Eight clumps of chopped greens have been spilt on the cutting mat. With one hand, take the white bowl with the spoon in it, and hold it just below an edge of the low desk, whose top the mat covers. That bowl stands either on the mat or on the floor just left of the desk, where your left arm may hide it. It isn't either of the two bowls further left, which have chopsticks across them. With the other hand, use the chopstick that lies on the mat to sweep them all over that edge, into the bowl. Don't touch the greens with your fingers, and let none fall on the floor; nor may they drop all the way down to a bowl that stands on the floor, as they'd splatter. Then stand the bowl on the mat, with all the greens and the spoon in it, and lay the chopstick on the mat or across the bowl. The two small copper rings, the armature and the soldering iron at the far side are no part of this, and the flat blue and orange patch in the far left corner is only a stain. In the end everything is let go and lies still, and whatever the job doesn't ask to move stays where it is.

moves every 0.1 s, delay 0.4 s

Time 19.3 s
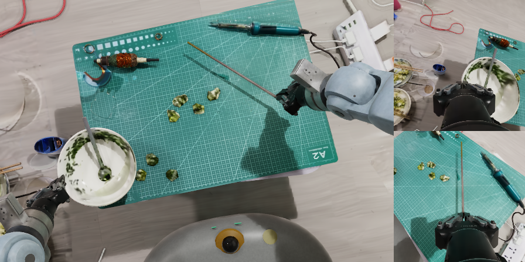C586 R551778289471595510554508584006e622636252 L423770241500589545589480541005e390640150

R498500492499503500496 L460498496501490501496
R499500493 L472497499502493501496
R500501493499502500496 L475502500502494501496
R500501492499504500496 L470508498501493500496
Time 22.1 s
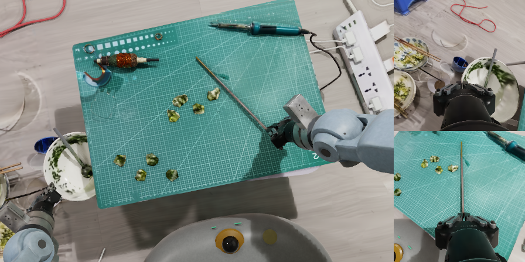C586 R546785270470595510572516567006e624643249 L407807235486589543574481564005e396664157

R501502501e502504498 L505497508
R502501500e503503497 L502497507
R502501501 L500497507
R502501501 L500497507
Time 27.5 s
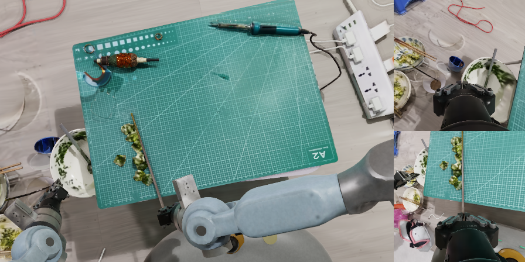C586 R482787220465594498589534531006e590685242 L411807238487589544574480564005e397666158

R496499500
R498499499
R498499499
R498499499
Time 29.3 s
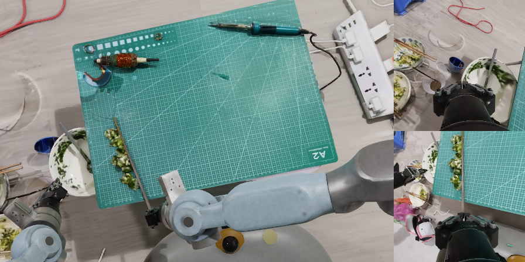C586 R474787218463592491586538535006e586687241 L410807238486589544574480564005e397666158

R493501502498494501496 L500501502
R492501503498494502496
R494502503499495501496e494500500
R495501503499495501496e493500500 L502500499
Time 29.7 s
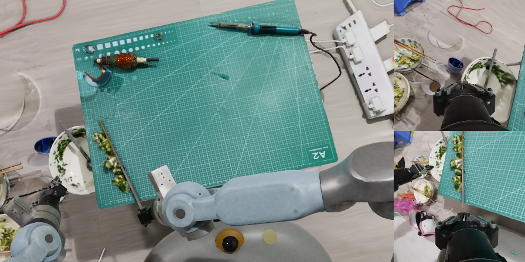C586 R469787218461591486582541540006e583688240 L410806240486589544574480564005e397666158

R493500501498495501496 L502500497
R494502503499495501496 L503500495
R491501503499496502496 L503500489
R492502502498497501496 L502501484
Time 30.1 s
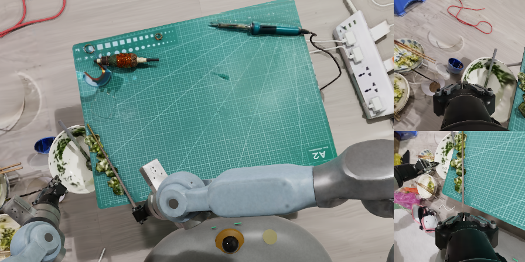C586 R466787218461589479577545546006e579687241 L410807240486589544574480564005e397666159

R490502501498498502496 L504502481
R488501501498499503496e489494504 L505501480
R488502500497501503496e489495503 L505501481
R487502501497501502496 L504501482
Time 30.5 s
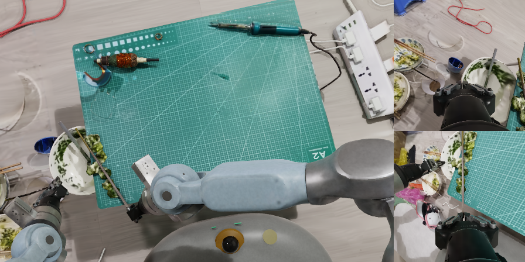C586 R462787218460588473572548550006e576686242 L411806238486589544574479564005e397665158

R487503500497502502496 L504501485
R486502499497503503496 L503501487
R486502498497503504496 L503501490
R485502499497502504496 L502501492
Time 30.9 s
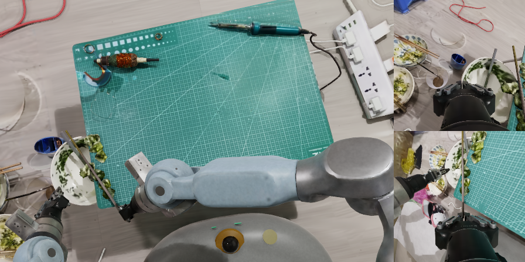C586 R456787217456584469569554548006e572686242 L412806232486589544574480564005e396664155

R488498499498502503496 L502500494
R492495500499501502496 L501500495
R495495500e498494505 L500501496
R498494500500501501496e499493506 L501501496
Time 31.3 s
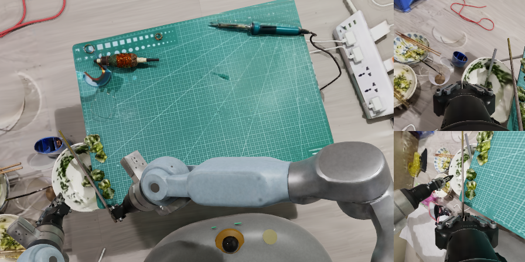C586 R449787215450580466568560542006e569687240 L412807228486589544574480564005e395663154

R501494503 L500501496
R503494501 L500500497
R502494502
R501493503
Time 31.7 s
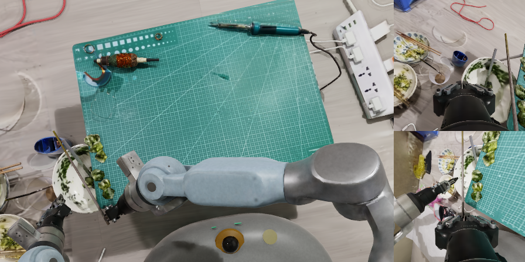C586 R446785215447577465566563540006e568687240 L413806228486589544574479564005e395663154

R501493503501501501496
R501496503
R502499502
R501500503
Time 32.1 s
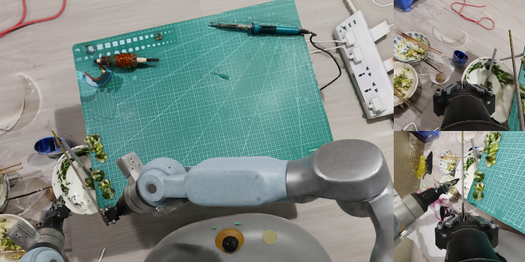C586 R446782214447577466566563540006e569686241 L413807227486589544574480564005e395663154

R501501503
R501501503
R502501503
R501501503
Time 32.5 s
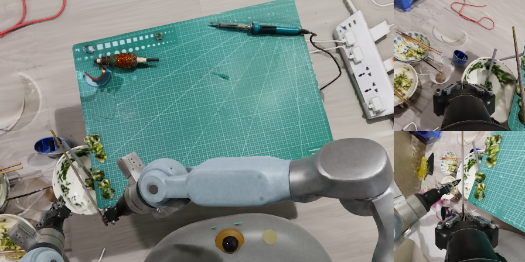C586 R446781215446577466566564540006e570685242 L413807227486589544574480564005e395663154

R501500502
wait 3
R508500501501500498496 L499500505
R516500502502499497496 L498500509
R526500502502499496496 L497500514
R534501501502499494496 L497500516
R522500499501499496496 L497499511
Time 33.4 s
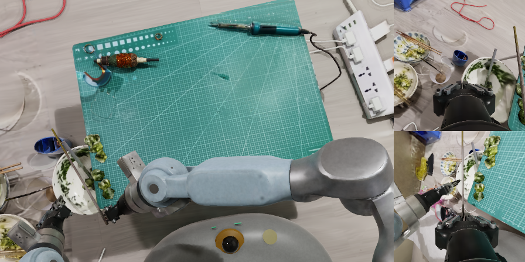C586 R446781215446577467566563540006e570685242 L413807226486589544574480564005e395663154

R521498499501499497496 L497499510
R529500500502499495496 L497500512
R526501501502499496496 L497499512
R519500498501499497496 L497499512
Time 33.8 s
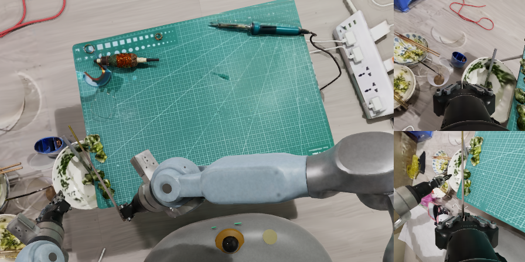C586 R457781217452582469570557542006e577683245 L412807230487589544574480564005e396664155

R520502499501499496496 L497500511
R519503500501499497496 L498500512
R510502499 L498499509
R507506499500499499496 L498499508
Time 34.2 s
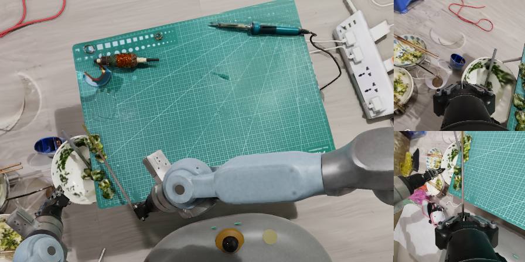C586 R466781218456585471573553544006e582681246 L412807233487589544574480564005e396664156

R506508499500499498496 L497499509
R507509499 L498499510
R504507498 L498499508
R503507496 L498500507
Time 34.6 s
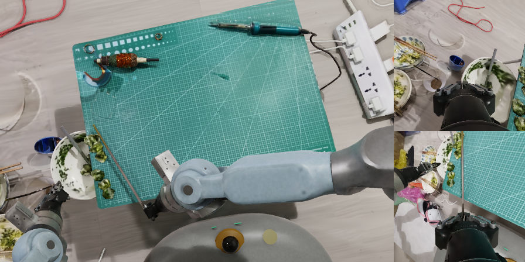C586 R472782219460587472574549545006e585679247 L411807236487589544574480564005e396665157

R502508496 L498500508
R502509496498499499496e493498502 L498499509
R502509496e492498502 L498499509
R502506500 L498499506
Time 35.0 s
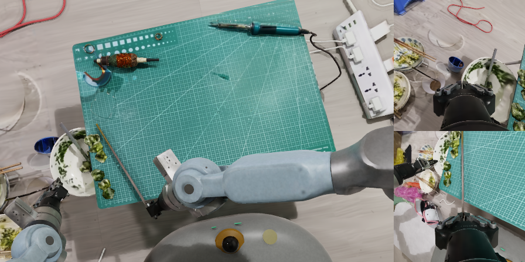C586 R474784219461588472575548546006e585680247 L411807238487589544574480564005e397666158

R501503500 L499499504
R501501499 L499500503
R501501498 L499500503
R501501498 L500499503
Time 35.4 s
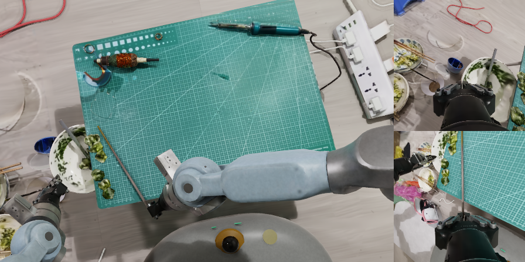C586 R474787219461587471575548545006e584679247 L410807241487589544574480564005e397666159

R500501498 L500499503
R500500498 L500499502
hold
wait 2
R495500498 L500500501
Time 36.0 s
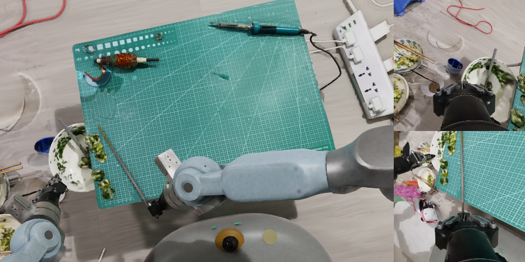C586 R475788219462588471575548546006e583679247 L410807241486589544574480564005e397666159

R489500497498499501496 L500500502
R486500498497499502496 L499500503
R486501501497501502496 L498500504
R486501500 L498500503
R486501499498500502496 L499500502
R485500499498500502496 L500500499
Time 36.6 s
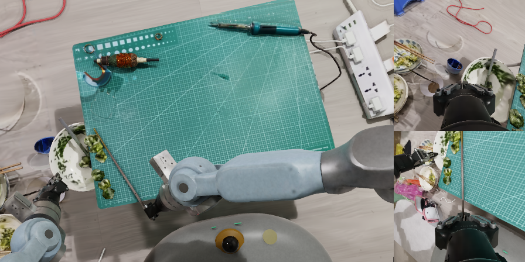C586 R472787217462587468574549546006e581680247 L410807242487589544574480564005e397667160

R486501501498500502496 L500500497
R485500499497500502496 L501500492
R486501500498500502496e487498500 L502500488
R485500500498501502496e487498500 L504501479
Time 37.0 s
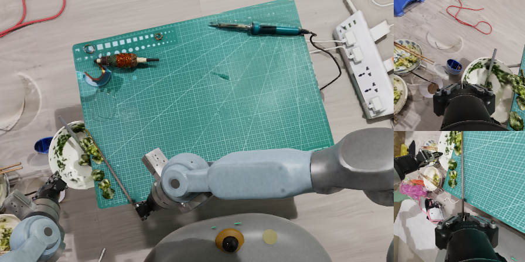C586 R467787217460585466572553545006e578681246 L410807243487589544574480564005e397667160

R487501502499500502496 L506502474
R487501502498500502496 L507502469
R487501500 L507501468
R486501499498500502496 L506501473
